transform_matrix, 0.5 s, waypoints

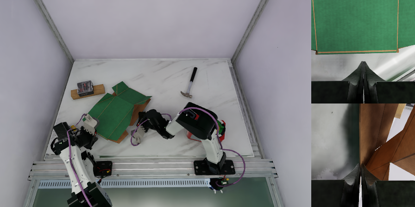R 301 77 28, 47 74 -48, 24 41 88, 3. L 143 294 66, 60 -40 -69, -53 -85 2, 0. Camera -184 -6 960, 51 -1 -86, -1 -100 0
right matrix: -0.852 0.241 0.465 0.301 0.524 0.414 0.744 0.077 -0.013 0.878 -0.479 0.028; gripper: 0.003
left matrix: 0.596 -0.531 0.602 0.143 -0.356 -0.847 -0.395 0.294 0.720 0.022 -0.694 0.066; gripper: 0.000

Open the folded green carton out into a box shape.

right matrix: -0.868 0.244 0.433 0.295 0.497 0.441 0.747 0.078 -0.008 0.864 -0.504 0.019; gripper: 0.000
left matrix: 0.604 -0.514 0.609 0.148 -0.370 -0.858 -0.356 0.298 0.706 -0.010 -0.708 0.049
